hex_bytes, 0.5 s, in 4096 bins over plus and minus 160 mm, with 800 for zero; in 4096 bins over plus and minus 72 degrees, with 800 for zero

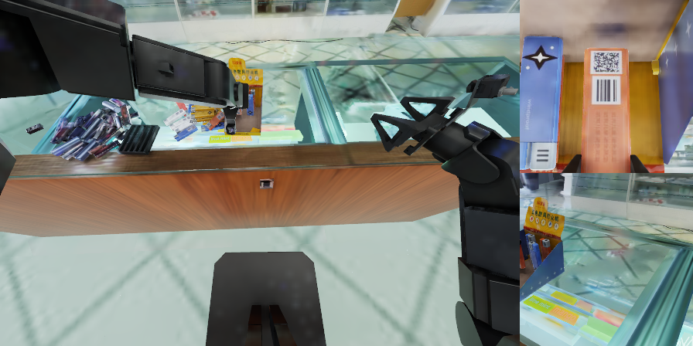R 286 241 293, -53 8 84, 85 0 53, 99. L -79 350 484, 4 64 77, -100 0 5, 24. Base. Camera 438, 0 87 50, 100 0 0

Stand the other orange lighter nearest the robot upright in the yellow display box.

80080080080080080001F81980391C7FE8017FED96800800800
